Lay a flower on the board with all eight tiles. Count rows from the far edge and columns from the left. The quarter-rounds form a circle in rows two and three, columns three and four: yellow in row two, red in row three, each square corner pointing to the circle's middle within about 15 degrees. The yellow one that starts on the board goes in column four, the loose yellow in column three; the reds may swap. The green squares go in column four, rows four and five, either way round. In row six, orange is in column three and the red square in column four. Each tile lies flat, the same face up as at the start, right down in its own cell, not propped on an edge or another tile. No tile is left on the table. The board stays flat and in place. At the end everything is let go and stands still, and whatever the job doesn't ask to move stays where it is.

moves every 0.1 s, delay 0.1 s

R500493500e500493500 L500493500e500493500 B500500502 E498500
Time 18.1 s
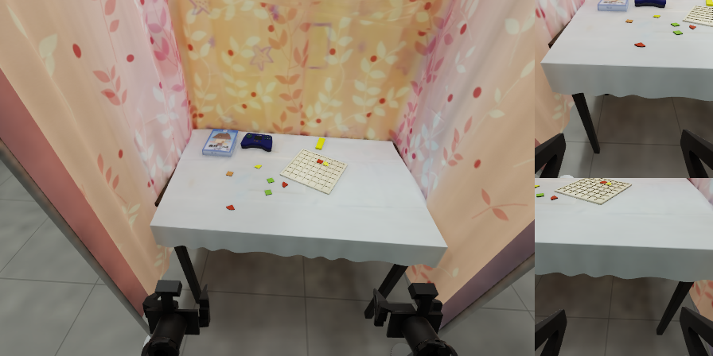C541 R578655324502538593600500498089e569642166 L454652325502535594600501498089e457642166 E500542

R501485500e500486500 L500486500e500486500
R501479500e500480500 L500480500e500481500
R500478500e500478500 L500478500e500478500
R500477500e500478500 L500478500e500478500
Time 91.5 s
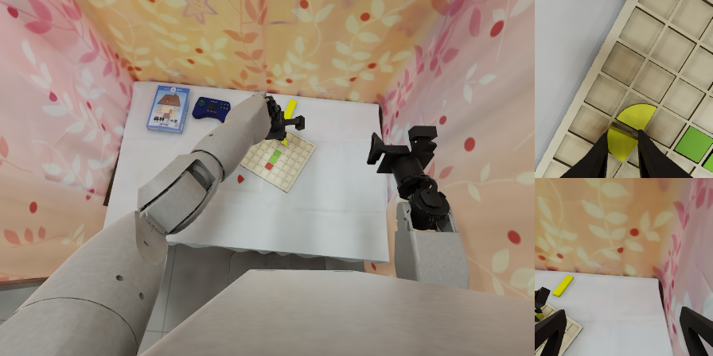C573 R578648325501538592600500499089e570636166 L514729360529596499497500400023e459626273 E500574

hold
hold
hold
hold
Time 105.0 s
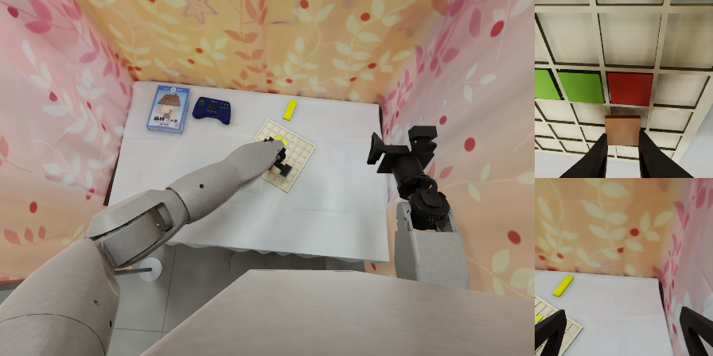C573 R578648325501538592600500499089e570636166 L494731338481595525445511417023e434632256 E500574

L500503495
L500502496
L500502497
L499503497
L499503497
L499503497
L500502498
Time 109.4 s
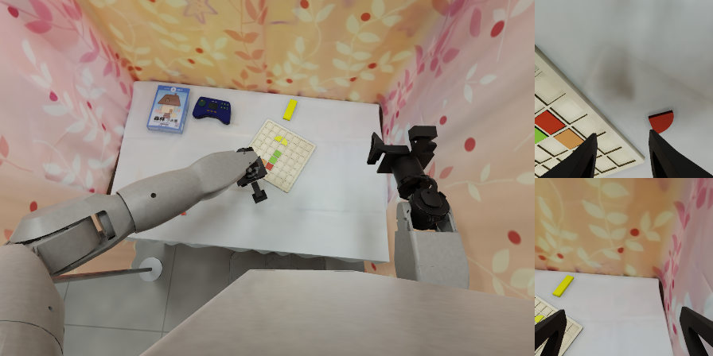C573 R578648325501538592600500499089e570636166 L485725317501600509406503467040e409622254 E500574

L480505499494523503500
L492507507497514502500
L498508510498507500500
L502507509
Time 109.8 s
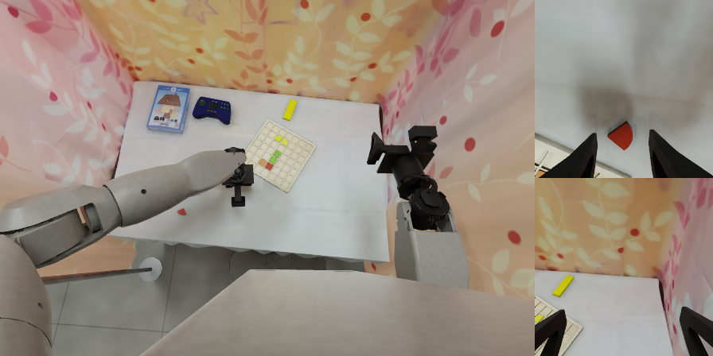C573 R578648325501538592600500499089e570636166 L477728315499600500400499494040e405618257 E500574

L500506507
L500505506
L500504505
L500502503
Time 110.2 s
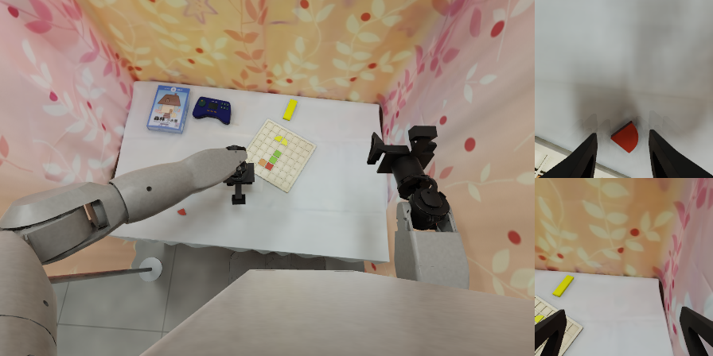C573 R578648325501538592600500499089e570636166 L477731317499600499400499495040e407618258 E500574

L500500503
L500500503
L500500502
L500500502
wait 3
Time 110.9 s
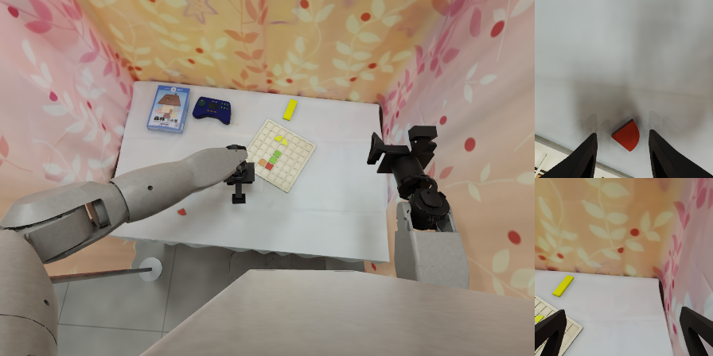C573 R578648325501538592600500499089e570636166 L477731317499600499400499496040e407618258 E500574

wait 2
L499504504500501500500
L498506506500502500500
L497507508500502500500
L499504506
L499505504501501501500
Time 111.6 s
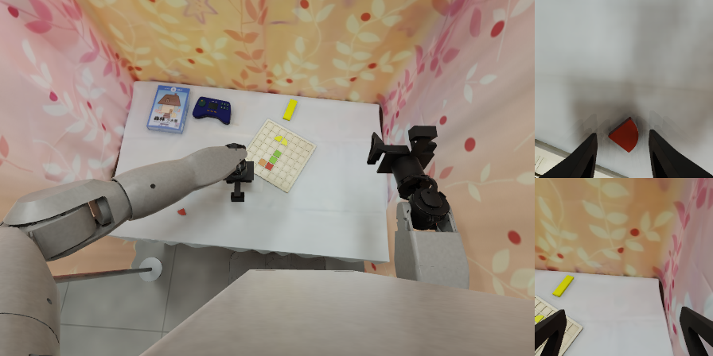C573 R578648325501538592600500499089e570636166 L477732319499600499400499498040e409618259 E500574

L500506502501502500500
L500507499
L500507498
L499504499
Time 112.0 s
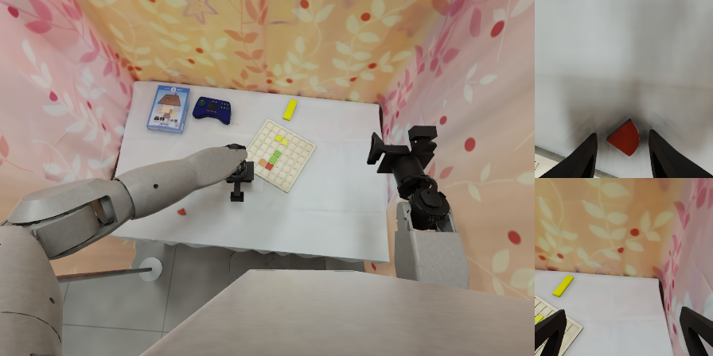C573 R578648325501538592600500499089e570636166 L476734320499600500400499500040e409619260 E500574

L500503498
L500502499
L500502499
L500502500
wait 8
L500502500500500500481
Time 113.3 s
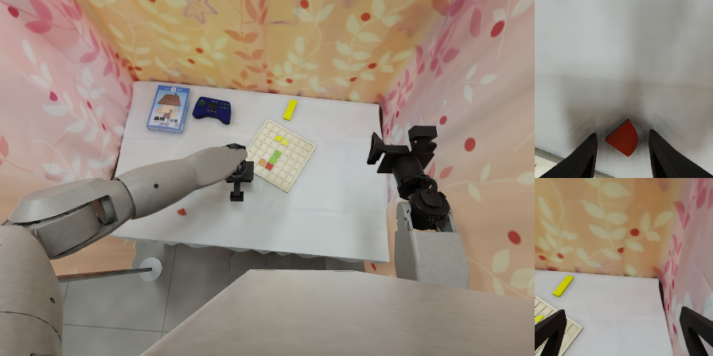C573 R578648325501538592600500499089e570636166 L476734320499600500400499500040e410619260 E500574

L500502500500500500481
L500502499499500501489
L500501498
L500501498
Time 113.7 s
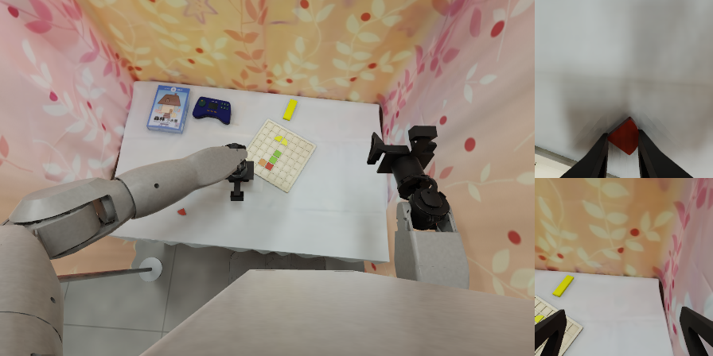C573 R578648325501538592600500499089e570636166 L476734320499600500400499500023e410619260 E500574

L499501498
L502491501502499500500
L504480503504498500500
L516474516507496500500
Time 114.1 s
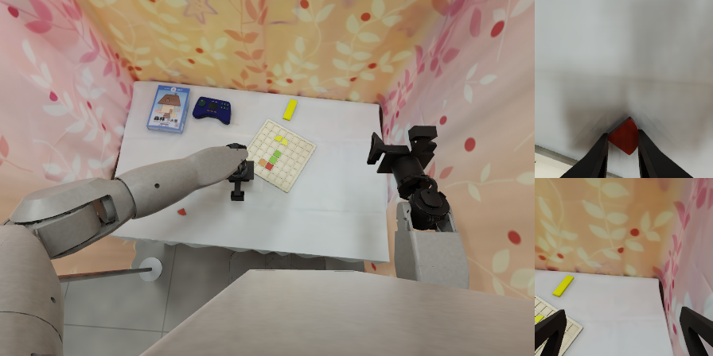C573 R578648325501538592600500499089e570636166 L477733321498600502400498499023e410619260 E500574

L528472530510494500500
L544477541512494500500
L554481547512494500500
L558487549513494501500
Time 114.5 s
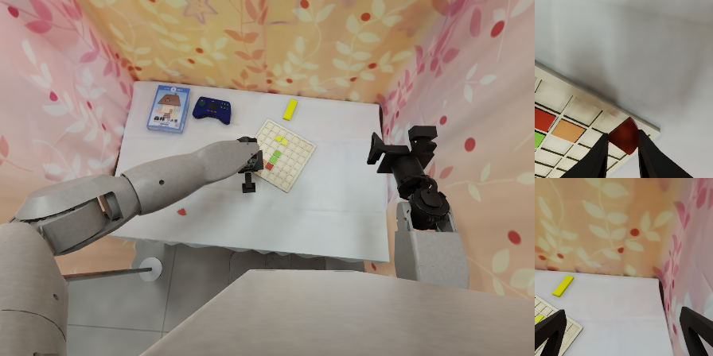C573 R578648325501538592600500499089e570636166 L486725331495599515401497490023e415620263 E500574

L553493549513494502500
L542502541512494502500
L534507535511494502500
L522510525508496502500
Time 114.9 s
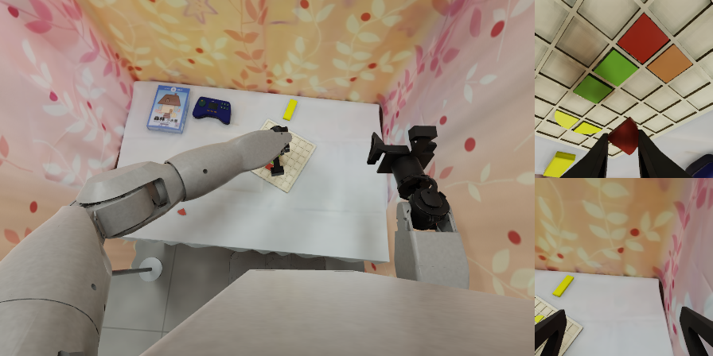C573 R578648325501538592600500499089e570636166 L505724349491594532402497481023e433624270 E500574

L512511517504498501500
L504509511
L499506509
L499503506
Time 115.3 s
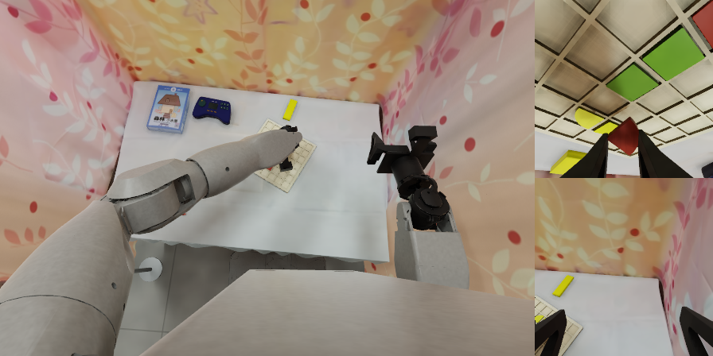C573 R578648325501538592600500499089e570636166 L510728355489592537403497478023e444625272 E500574

L499502505
L501500502
L501499502
L500498502
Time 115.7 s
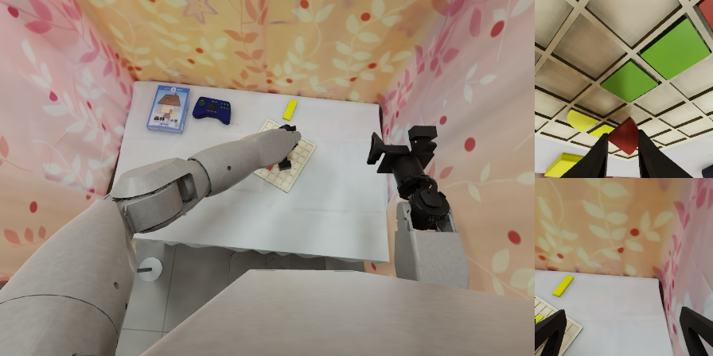C573 R578648325501538592600500499089e570636166 L509730356489592537403497477023e445625272 E500574

L501498502
L501498502
L501498501
L500499501
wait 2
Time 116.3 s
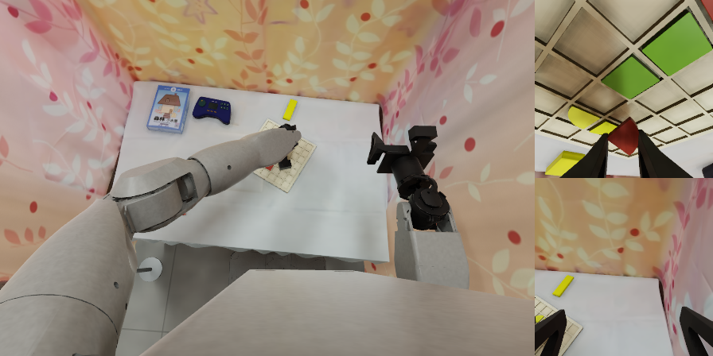C573 R578648325501538592600500499089e570636166 L509729356489592537403497478023e445625272 E500574

hold
L499504499500499501500
L499507499
L500509498
L501507498
L501505498
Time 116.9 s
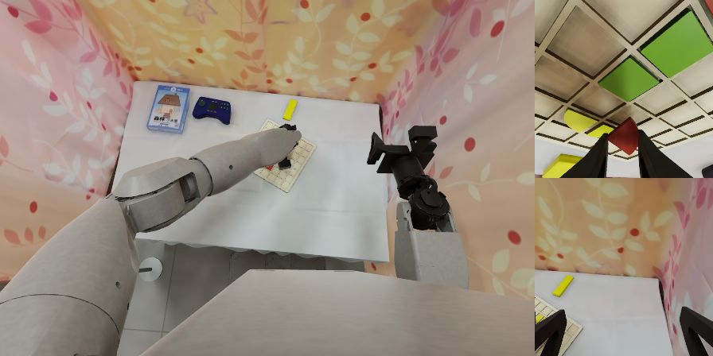C573 R578648325501538592600500499089e570636166 L508730357488592537403496477023e446625273 E500574

L501505498
L501504496
L501503494
L501503494
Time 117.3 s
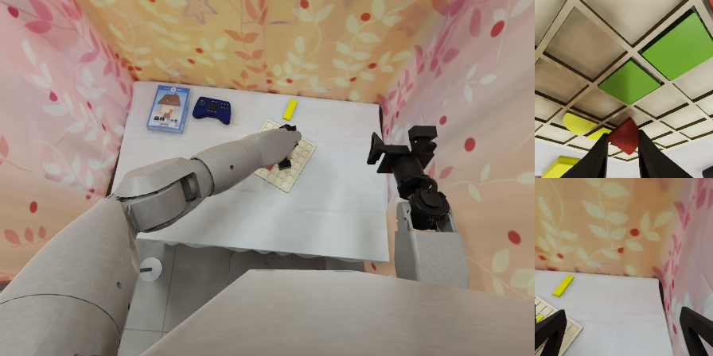C573 R578648325501538592600500499089e570636166 L508731357488592537403496477023e447625272 E500574

L500504494
L500503495
L499503496
L499503497
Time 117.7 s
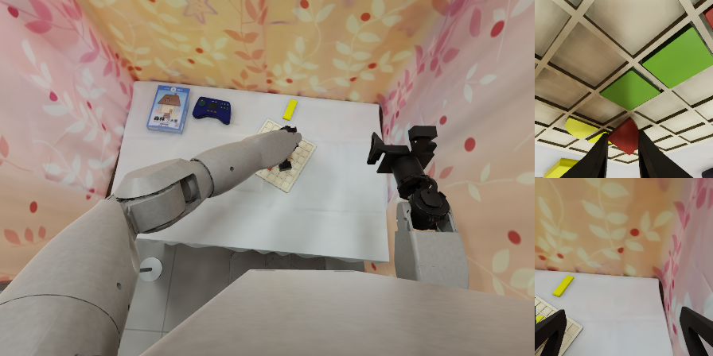C573 R578648325501538592600500499089e570636166 L509731356488592537403496477023e446626272 E500574

L499503498
L499503498
L499503498
L499502498
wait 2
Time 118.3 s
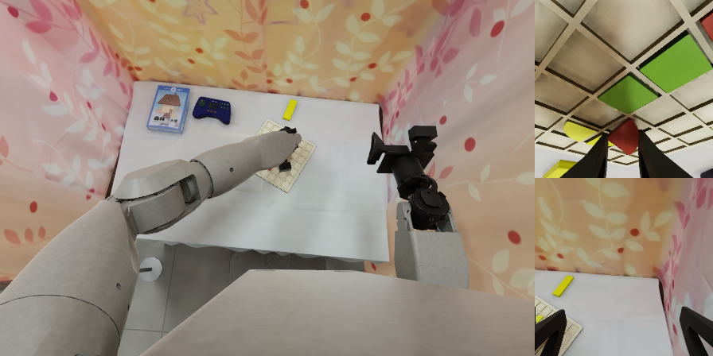C573 R578648325501538592600500499089e570636166 L509731355488592537403496477023e446626272 E500574

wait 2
L500501500500499499506
L500501500500499499506
L500501500500500500505
hold
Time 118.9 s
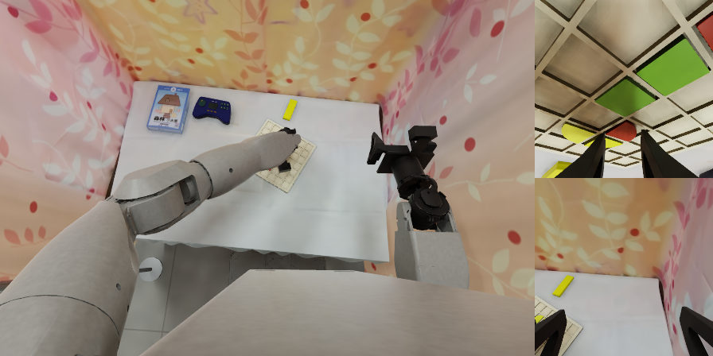C573 R578648325501538592600500499089e570636166 L508732355488592537403496476027e446626271 E500574

L501500502
hold
L501498502
L501496503
L496490499498499499500
L492484495497498499500
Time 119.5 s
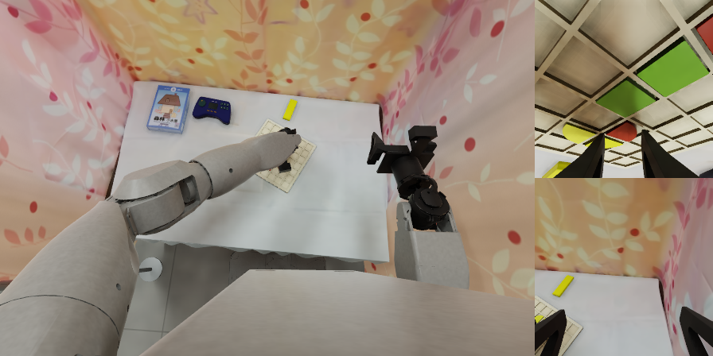C573 R578648325501538592600500499089e570636166 L509731354488592536403496476028e445626271 E500574

L476484486496498498500
L462488475495497499500
L450493466495497499513
L463501474496498500513
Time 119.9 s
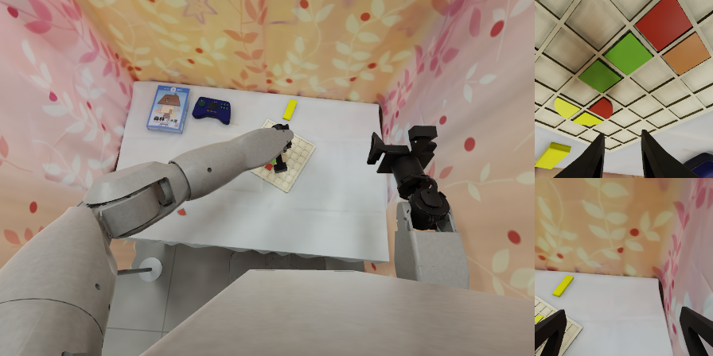C573 R578648325501538592600500499089e570636166 L502723349490594532404499474031e433624269 E500574

L461502470496498500508
L460499465496498499500
L470497473497499498500
L459502471496498500500
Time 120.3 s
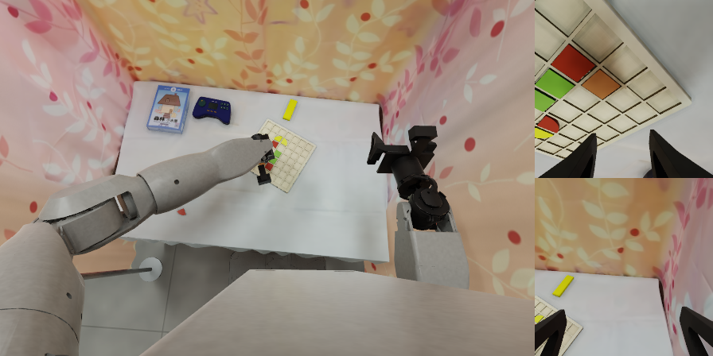C573 R578648325501538592600500499089e570636166 L488722337491596526404498472040e417622261 E500574

L453501466496497499500
L449499457495497498500
L441503454495497500500
L441504455495497500500
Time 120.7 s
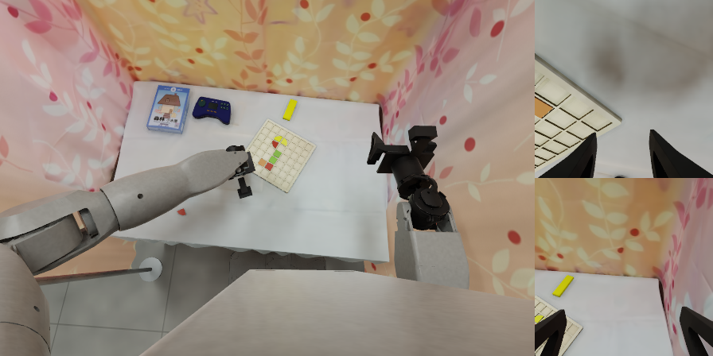C573 R578648325501538592600500499089e570636166 L472722323492598520405499470040e402617252 E500574

L443504456495497499500
L445503457495497498500e463479465
L445504457494497498500e466479465
L445507454493497498500
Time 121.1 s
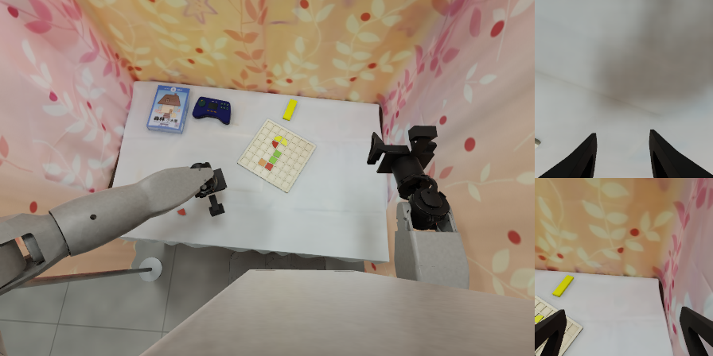C573 R578648325501538592600500499089e570636166 L451722308494599514406499465040e386609240 E500574

L448509455493497499500
L451508461493497499500
L460509470493497498500
L467510476494497498500
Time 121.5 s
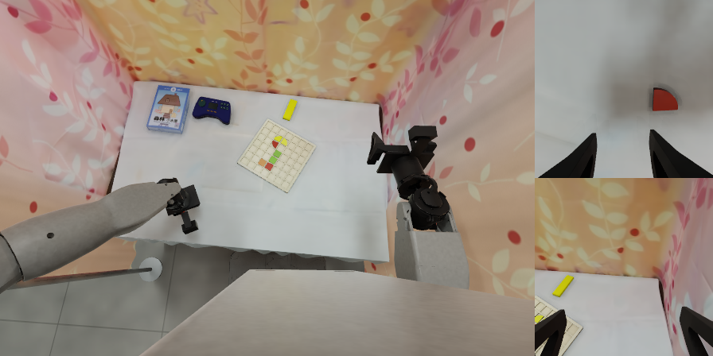C573 R578648325501538592600500499089e570636166 L430725291497600504408499461040e376600230 E500574

L479512487496498498500
L484513494497499499500
L492511501
L500509503
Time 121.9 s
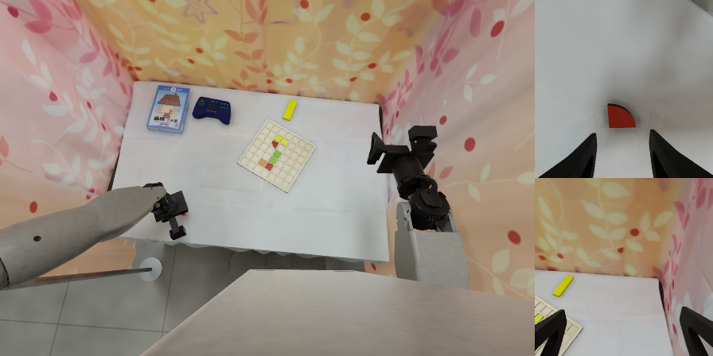C573 R578648325501538592600500499089e570636166 L424728288499600500409499459040e374598229 E500574

L504506503
L503505502
L501503501
L499502501
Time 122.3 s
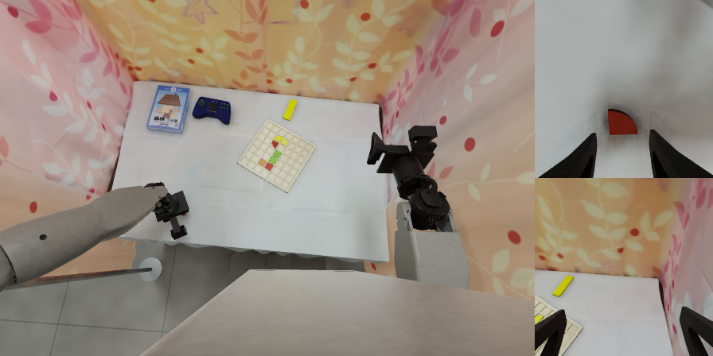C573 R578648325501538592600500499089e570636166 L424730289499600499409499459040e375599229 E500574

hold
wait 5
L500505501500499500500
L499507501
L499508501
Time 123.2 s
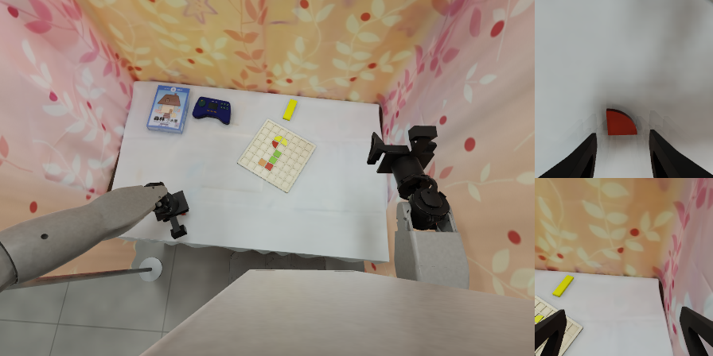C573 R578648325501538592600500499089e570636166 L424731289499600499409499459040e376600229 E500574

L500508501500499500500
L499508500
L500507501
L500505501
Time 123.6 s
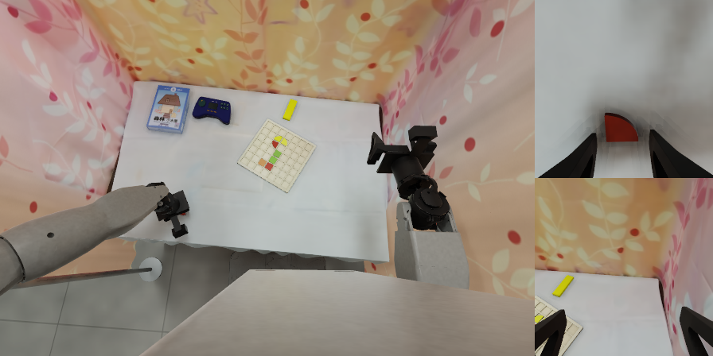C573 R578648325501538592600500499089e570636166 L424734290499600499409499458040e377602230 E500574

L500503501
L500502500
hold
hold
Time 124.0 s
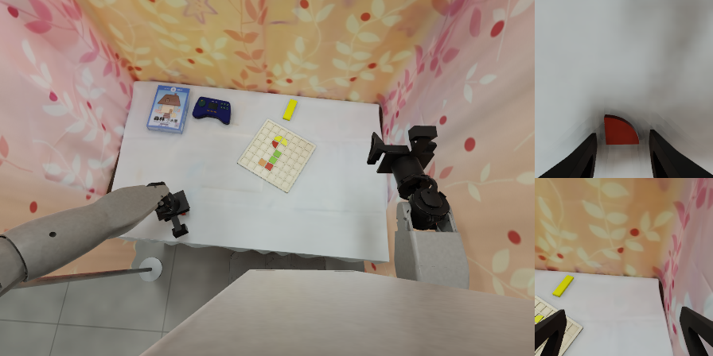C573 R578648325501538592600500499089e570636166 L424734290499600499409499458040e377602230 E500574

L500502500
hold
L501502500
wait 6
L500502500501500500480
L500502500501500500480
L499502499500499501489
hold
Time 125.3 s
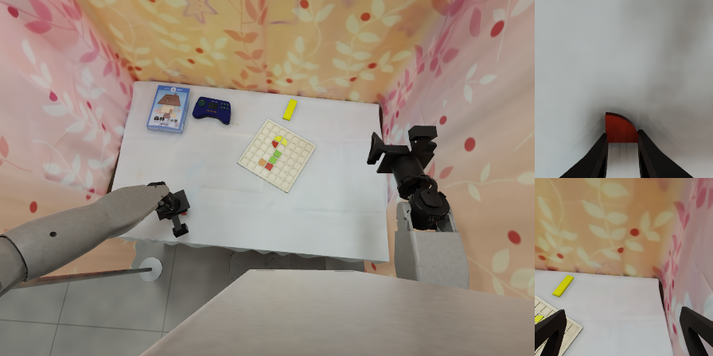C573 R578648325501538592600500499089e570636166 L424734290500600500409499458023e377602230 E500574

hold
hold
L504492503501498500500
L508482506502496501500
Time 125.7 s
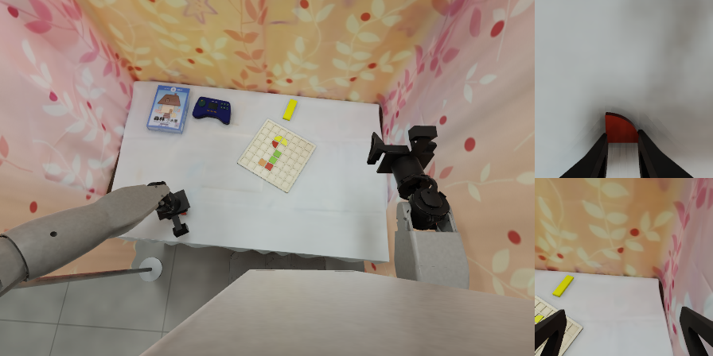C573 R578648325501538592600500499089e570636166 L424734291499600500410499457023e378602230 E500574

L523479515502493502500
L539478527504492501500
L556483535504492501500
L568485540504492500500
